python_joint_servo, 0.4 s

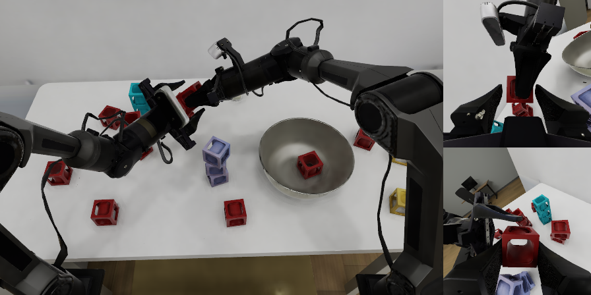R joints 26 122 -91 71 58 -71, 378 72 198, 0 89 -45, 84 -24 -48, 45. L joints -27 97 -31 10 -53 33, 370 82 202, 81 -56 -17, -52 -56 -64, 67. Camera -123 0 695, 59 2 -81, 1 -100 -2
right.servo_j([0.462, 2.124, -1.580, 1.242, 1.008, -1.232])
right.gripper.move(0.045)
left.servo_j([-0.466, 1.688, -0.541, 0.166, -0.916, 0.583])
left.gripper.move(0.067)

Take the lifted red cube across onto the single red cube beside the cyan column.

right.gripper.move(0.020)
left.servo_j([-0.476, 1.719, -0.588, 0.159, -0.889, 0.585])
left.gripper.move(0.068)
